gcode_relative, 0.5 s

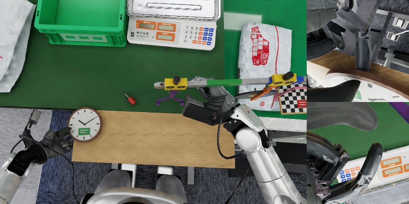R 396 -106 205, 1 76 -65, 100 3 5, 18, tips 65 141 101, 66 139 130, 26 100 80, 22 99 84, 8 124 87. L 277 285 3, 60 -80 0, 0 0 100, 5, tips 35 -140 96, 21 -129 141, -11 -109 87, -17 -112 85, -26 -133 88. Camera 209 -22 908, 20 2 -98, 9 -100 0

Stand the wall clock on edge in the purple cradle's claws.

T1 G91 G1 X0.0 Y0.0 Z0.0 A0.0 B0.0 C0.0 S22.0
T2 G91 G1 X-0.1 Y-0.3 Z35.4 A-0.1 B0.1 C0.0 S0.0
